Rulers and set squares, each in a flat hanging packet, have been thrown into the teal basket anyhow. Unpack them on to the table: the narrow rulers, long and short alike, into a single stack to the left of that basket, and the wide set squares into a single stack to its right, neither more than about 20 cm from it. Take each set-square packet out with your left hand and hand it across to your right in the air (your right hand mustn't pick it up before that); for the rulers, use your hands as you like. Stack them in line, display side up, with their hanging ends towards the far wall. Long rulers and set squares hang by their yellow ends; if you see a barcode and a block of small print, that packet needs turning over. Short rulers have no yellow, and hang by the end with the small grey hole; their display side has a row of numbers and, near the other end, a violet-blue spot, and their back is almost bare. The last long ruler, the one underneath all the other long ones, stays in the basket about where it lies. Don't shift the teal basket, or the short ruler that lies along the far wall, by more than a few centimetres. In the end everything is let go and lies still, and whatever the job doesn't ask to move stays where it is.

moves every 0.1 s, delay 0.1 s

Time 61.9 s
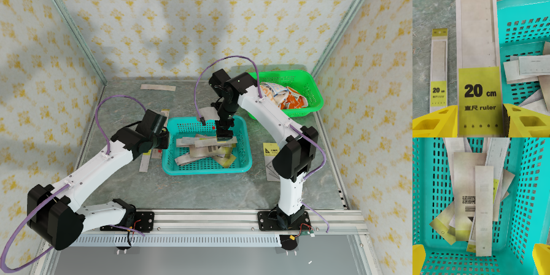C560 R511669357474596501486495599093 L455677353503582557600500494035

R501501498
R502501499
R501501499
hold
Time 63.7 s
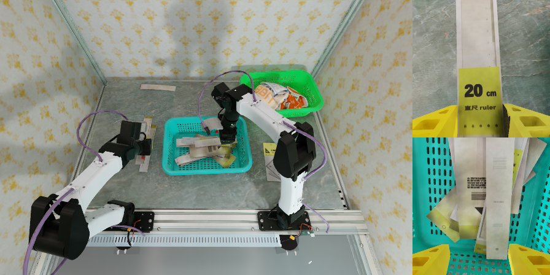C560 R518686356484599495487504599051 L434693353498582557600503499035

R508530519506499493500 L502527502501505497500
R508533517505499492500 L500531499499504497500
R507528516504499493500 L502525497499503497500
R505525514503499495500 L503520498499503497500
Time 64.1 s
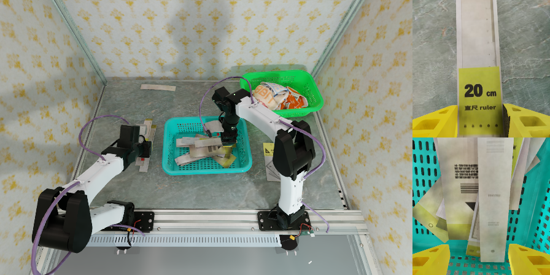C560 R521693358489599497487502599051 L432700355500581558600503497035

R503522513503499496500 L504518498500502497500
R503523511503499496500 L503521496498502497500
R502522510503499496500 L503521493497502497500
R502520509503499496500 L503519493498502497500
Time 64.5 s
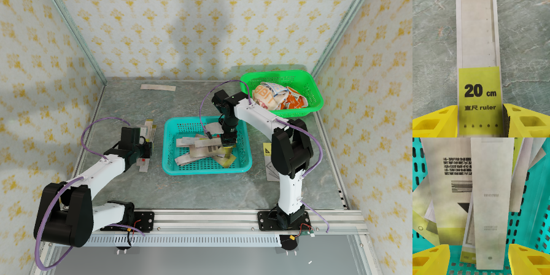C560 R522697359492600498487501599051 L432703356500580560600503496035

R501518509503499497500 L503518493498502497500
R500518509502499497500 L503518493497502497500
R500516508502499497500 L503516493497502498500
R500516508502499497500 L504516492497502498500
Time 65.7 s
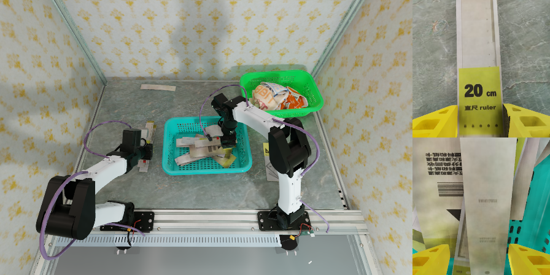C560 R522703361493600499487500599051 L432707356501580560600502496035

R501506503 L503506495498501498500
R500502502 L503504497
L502502498
hold
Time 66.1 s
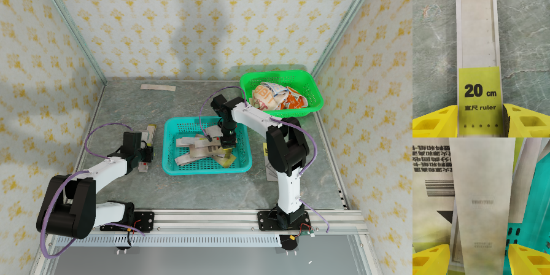C560 R522705362495600500487499599051 L433709354502581558600501495035

hold
hold
R499499500499500501479 L500499500500500500519
R499499500500500501479 L499500500500500500519
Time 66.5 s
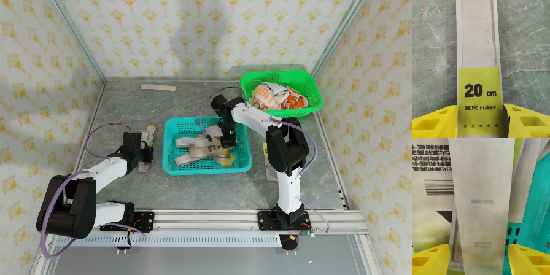C560 R522705362495600500487499599046 L433709354503581558600501494038

R499499500500500501489 L499500500500500500513
R498498500
R499498500
hold
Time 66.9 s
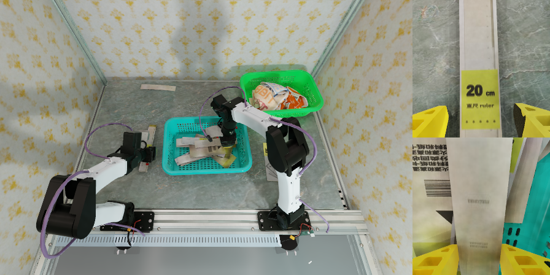C560 R522705362496600500487499599034 L433709354503581558600500494053

R499499500500500501506
R499499500
R498499500 L500490500497500496500
R498499500 L500481500494500493500
R499495499 L502471500490500487512
R499491499501500502500 L506462501488501483512
R497478496504498505500 L510464496484502479507
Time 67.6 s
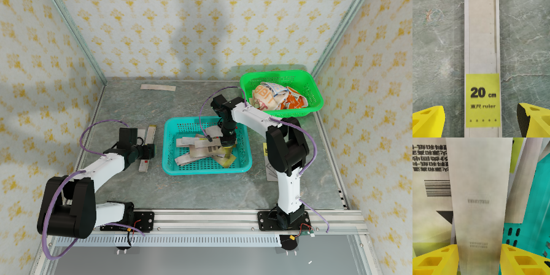C560 R522705362495600500487499599034 L432705356508583555600493496061

R494465494506496508500 L513470490480503477500
R487454490511493512500 L518475486478504476500
R480448487514492516500 L521479484476504475500
R473452484516491519500 L526477484476504475500
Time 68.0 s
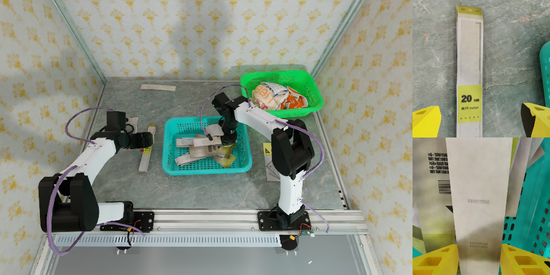C560 R521698360489599505484494598034 L434694359526585546596473497065

R468458485516491521500 L528473486476504475500
R468465490516492522500 L531470487476503474500
R469466495517492523500 L532468487476502474500
R471466500518493524500 L534467487475502474500
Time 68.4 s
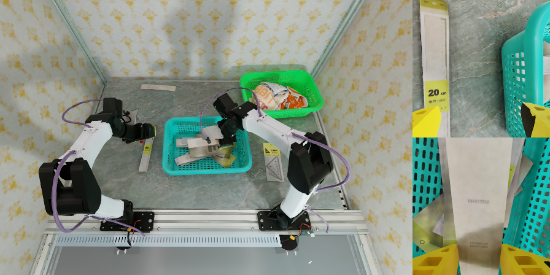C560 R514689355472595515478478595034 L440686360545584531588453499065

R472464503519493526500 L536466488475502474500
R474464507520493527500 L539466489475502474500
R475463509520493528500 L540466488474501474500
R478463513520494528500 L543467488474502474500
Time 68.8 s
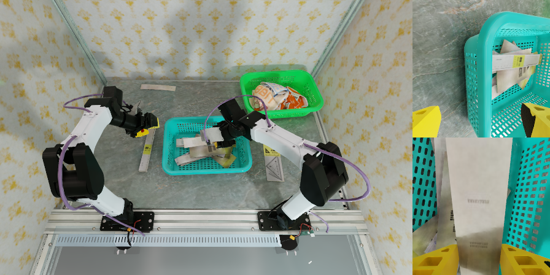C560 R509684353453585524478462590034 L448677363563576518576435507065

R481461516521494529500 L545466489473503474500
R486460520521495529500 L545467490473503474500
R488459521522495530500 L545466491473502474500
R489457521523494530500 L544467491473502474500
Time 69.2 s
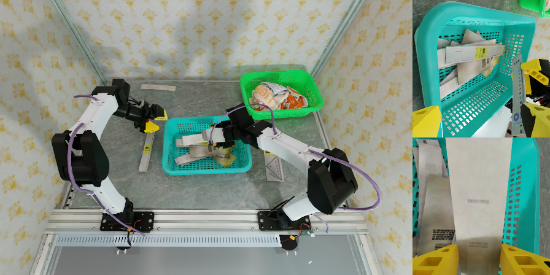C560 R506681356436570532485448584034 L459670365578562504561422517065

R490455520523494531500 L544466492473502475500
R492452520523494531500 L542467494473502475500
R493451518523494530500 L540469494473502476500
R493456514519496525500 L530474492477502480500
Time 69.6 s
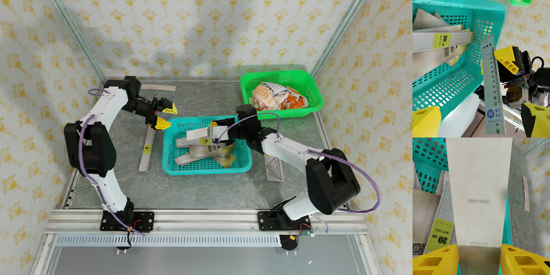C560 R505677361421548538495434575034 L471664366590544493544415530065

R493461511516496523500 L526476492478502482500
R494467509513496520500 L524478492479502484500
R497472509511497519500 L524479493480502484500
R498475507510498516500 L521482493482502487500
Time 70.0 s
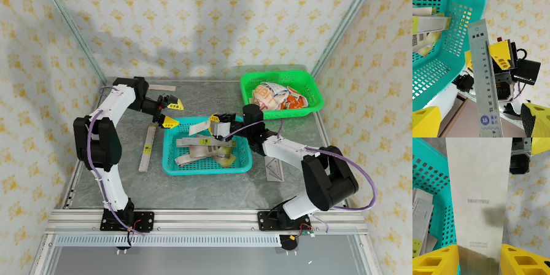C560 R504670365412528539505424565034 L478660366595529486532414540065

R498476504509498514500 L518484493484501489500
R498477503508498512500 L515485493485501491500
R500479502507499511500 L515487493487501491500
R500482502506499510500 L515490494488501492500
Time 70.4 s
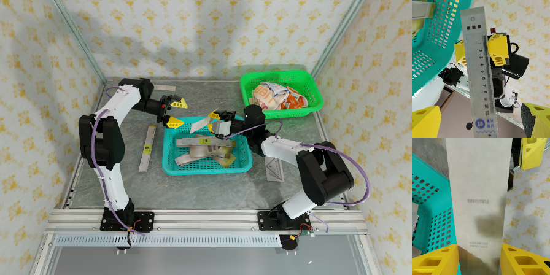C560 R503667366409517539511421560034 L482658366597520483526415547065

R501483502505500509500 L515492495489501492500
R501485502504500508500 L514493494489501493500
R502487501503500507500 L511491494491501494500
R502490501502501506500 L508489494494501495500
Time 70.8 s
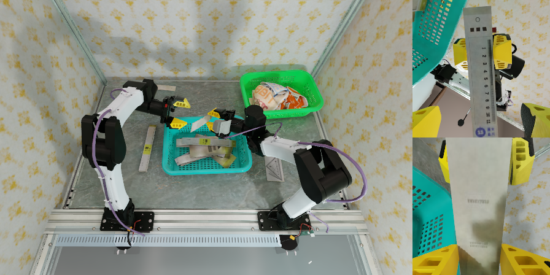C560 R502664367408511538514419557034 L485659366597515482522418552065

R503492501501501505500 L506486493496501495500
R503493501501501504500 L505486492496501496500
R503493501501501504500 L505486491496501496500
R502495501501501503500 L505485491496502496500
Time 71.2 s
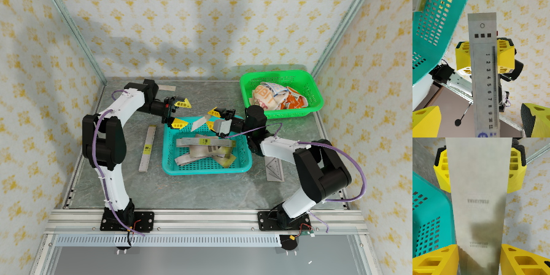C560 R502663367408508538516419557034 L485660366598514483521419554065

R501496500 L504486491497502497500
R501498500 L502489493498501498500
L500492497
L500494499
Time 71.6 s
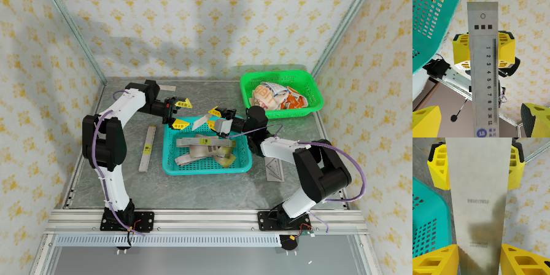C560 R503662367408506538518419556034 L487657364598511481520419556065

L500496499
hold
hold
hold
L512500498500500501494
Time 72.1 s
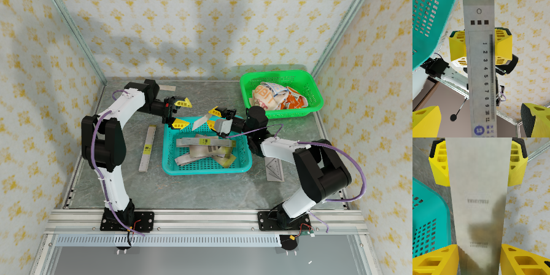C560 R503662367408506539518419556034 L487656364598510481519419556065

L522502496500501501494
L528504495
L522505505504500500500
L517509512504498500500
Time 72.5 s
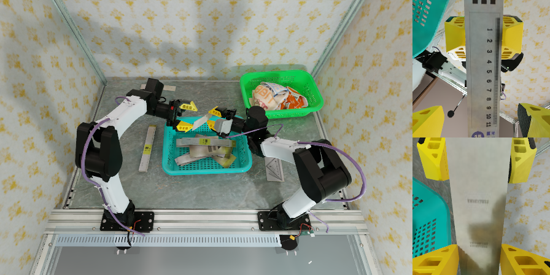C560 R503662367408506539518419556034 L492654359597509478521422558060

L515510514504497501500
L515510509504497501500
L515507507506497501500
L510507508506496501500
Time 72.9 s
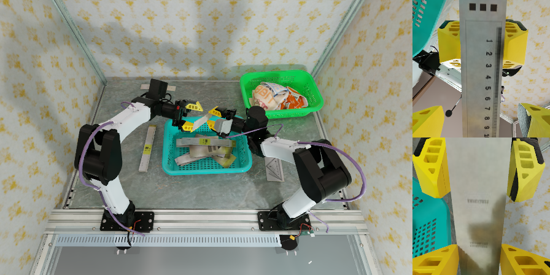C560 R503662367408506539518419556034 L497655359597508476521423560060

L508507509507496502500
L508508508506496502500
L510509507506496502500
L508509507506496502500
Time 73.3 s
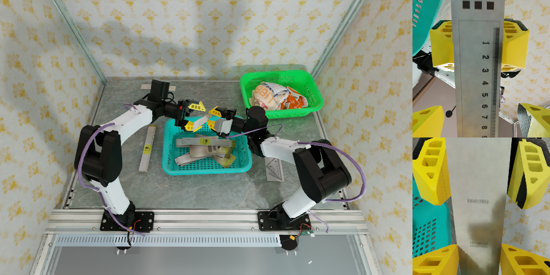C560 R503662367408506539518419556034 L500655359597508476521422559060

L507510507506496502500
L505511508505495502500
L504511508505495501500
L503511508505495501500
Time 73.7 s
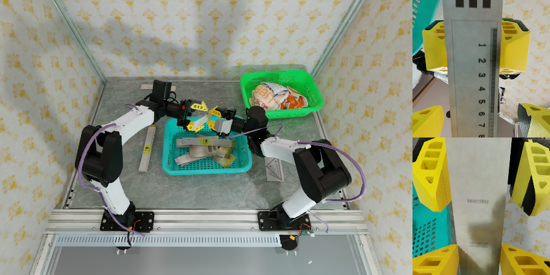C560 R503662367408506539518419556034 L501655359597509476522422559060

L502510508506496501500
L502508508506496501500
L502508508506496501500
L502507507506496501500
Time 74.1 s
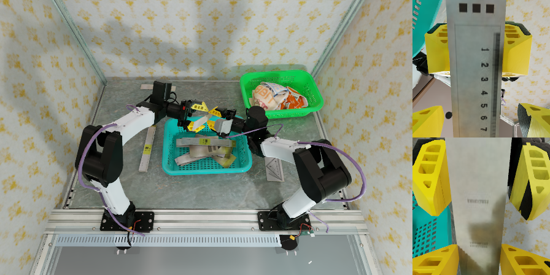C560 R503662367408506539518419556034 L502656360597509477521422559060

L501506505505497501500
L501503503504498500500
L501501502
hold
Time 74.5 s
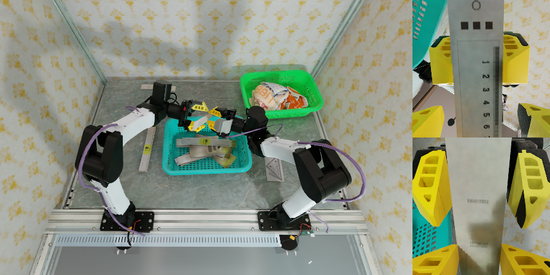C560 R503662367408506539518419556034 L502657361597511480521420557060

hold
hold
hold
hold
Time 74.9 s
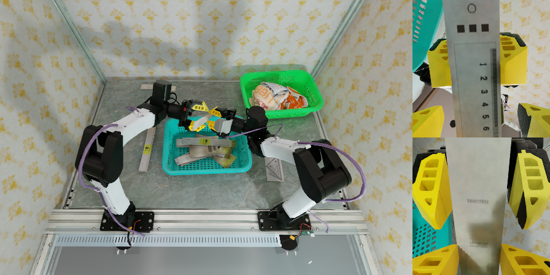C560 R503662367408506539518419556034 L502657361598511481520419555060

L500500499498501500469
L500500499499501500469
L500500499499501500484
L500499499499501500495
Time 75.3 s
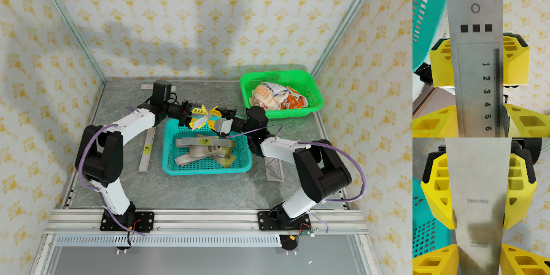C560 R503662367408506539519419556034 L502657361598511481520419555034

L500499499499501500495
L500499499499501500495
L500499499499501500505
hold
R499500500499500500520
R499500500499500500520
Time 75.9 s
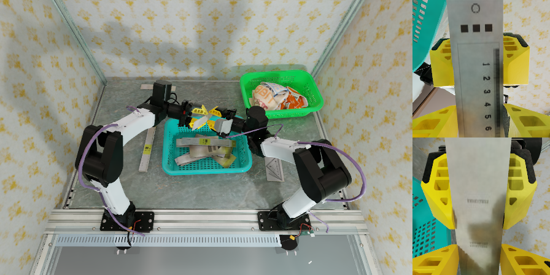C560 R503662367408506539518419556038 L502657361597511481520419555034

R500499500500500500512
R499498500
R500498500
R500498500
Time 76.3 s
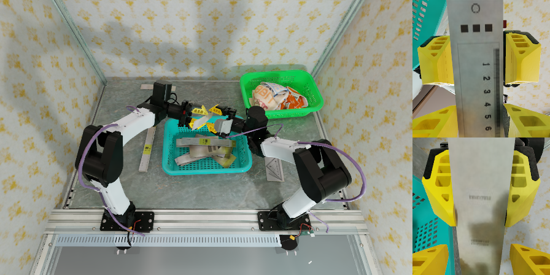C560 R503663367408507539518420557053 L502657361597511480521420556034

R500498500
R500498500
R505497498
R510497496
R520497492 L496501503503500502500
R527494487 L491501505504500505500
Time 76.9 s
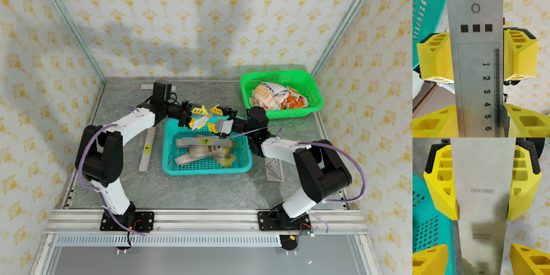C560 R505663367409507540519420557053 L502657361597511480521420556034

R535492488502501501500 L485505506506501511500
R539492490502504501500 L480516505506500517500
R530495493501503500500 L479527501501499518500
R529497499500504500540 L476534497500498521500
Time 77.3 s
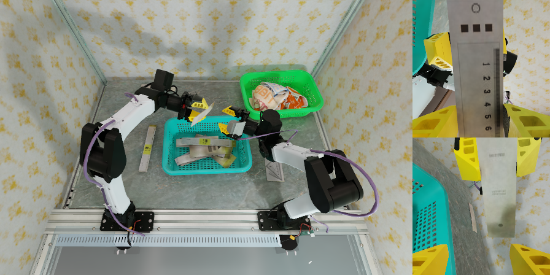C560 R517662365411506546523419555053 L501651363596518479526413542034

R531499506500505500540 L476533495500499522500
R532501508499506500522 L478528498502499521500
R533501509499506500500 L476526498503499521500
R533499509500506500500 L475527498503499522500
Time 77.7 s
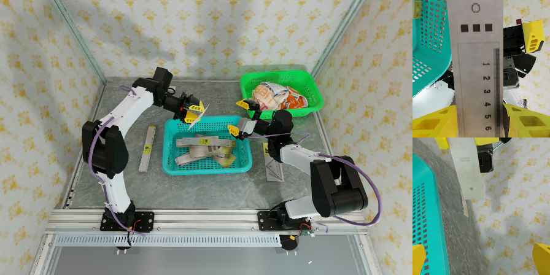C560 R528661369416506554528419552093 L497654363592533480538415535034

R531499508500505500500 L476526499503499521500
R533500508500506500500 L475526499504499522500
R534500507500507500500 L473526499505498523500
R531500506499506500500 L474524499504498521500
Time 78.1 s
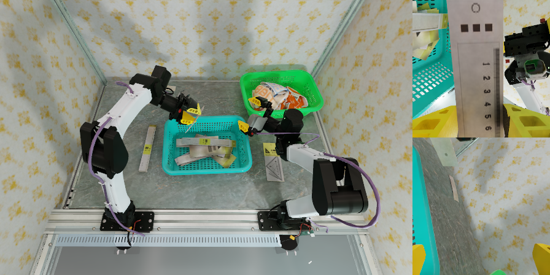C560 R540661374422505563533419549093 L493658363586549483552419527034

R529500505499506500500 L471521498506498523500
R527499504500505500500 L468518497509499524500
R518499501 L464516496512499526500
R508499498 L462513495513500527500
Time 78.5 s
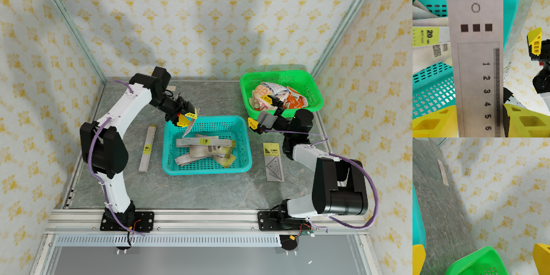C560 R550662377429506570538420545093 L488664363575565487566428521034

R499499496 L460513493514500528500
R497499496500497500500 L458517492513500529500
R497499496 L456522491512499530500
R497499496 L456524491512500530500
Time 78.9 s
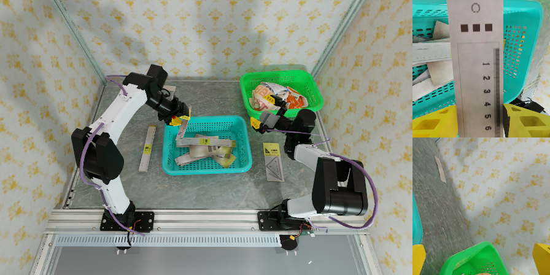C560 R552662377430506571539420545093 L480666364560580499580440510034

R498499497 L458523492512500530500
R498499498 L459521495514500529500
R499499498 L460518499515500529500
L461516502516500528500
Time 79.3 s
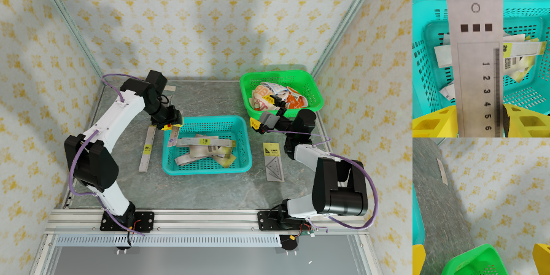C560 R551661377428506569538419546093 L471671360539592507592461503034

L468511505513500522500
L471510505513499520500
L473509505512499518500
L474508503511499518500
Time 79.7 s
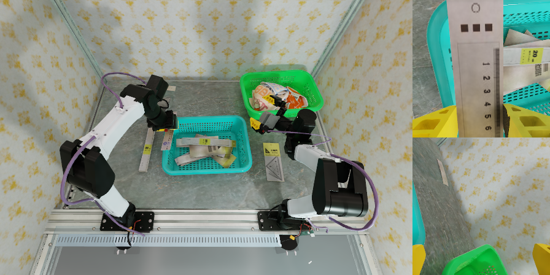C560 R551661376428506569538419546093 L464674360523596516597477497034

L475506504510499516500
L479504504509498513500
L480505503508498512500
L480504502508498512500
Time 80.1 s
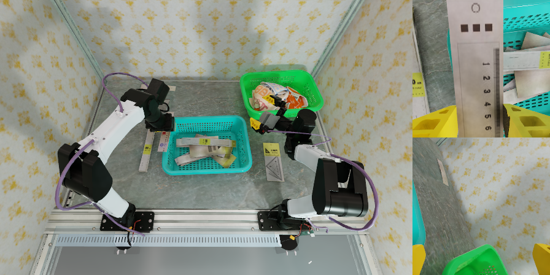C560 R551661376428506569538419546093 L461676361514597522599487495034

L479505502508498513500
L480504502508498512500
L483503502506498510500
L485501502505498508500
